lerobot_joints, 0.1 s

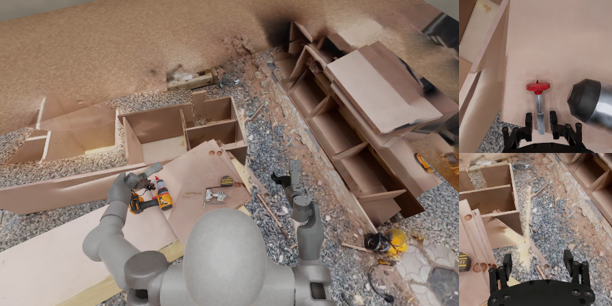R joints -8 18 1 -126 25 60 -8, 472 -232 271, 82 9 -56, 12 -99 2, 70. L joints -42 46 62 -41 -21 17 -36, 497 468 11, 38 -7 -92, -64 -74 -21, 25. Camera -3 8 1272, 50 1 -87, 5 -100 1
{"right_j1.pos": -7.7, "right_j2.pos": 18.1, "right_j3.pos": 1.2, "right_j4.pos": -125.7, "right_j5.pos": 25.1, "right_j6.pos": 60.3, "right_j7.pos": -8.0, "right_grip.pos": 100, "left_j1.pos": -41.8, "left_j2.pos": 45.5, "left_j3.pos": 62.5, "left_j4.pos": -41.3, "left_j5.pos": -20.6, "left_j6.pos": 17.0, "left_j7.pos": -35.6, "left_grip.pos": 35}

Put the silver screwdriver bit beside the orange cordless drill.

{"right_j1.pos": -7.7, "right_j2.pos": 18.1, "right_j3.pos": 1.2, "right_j4.pos": -125.7, "right_j5.pos": 25.1, "right_j6.pos": 60.3, "right_j7.pos": -8.0, "right_grip.pos": 100, "left_j1.pos": -41.7, "left_j2.pos": 45.6, "left_j3.pos": 62.5, "left_j4.pos": -41.5, "left_j5.pos": -20.7, "left_j6.pos": 17.0, "left_j7.pos": -35.6, "left_grip.pos": 36}
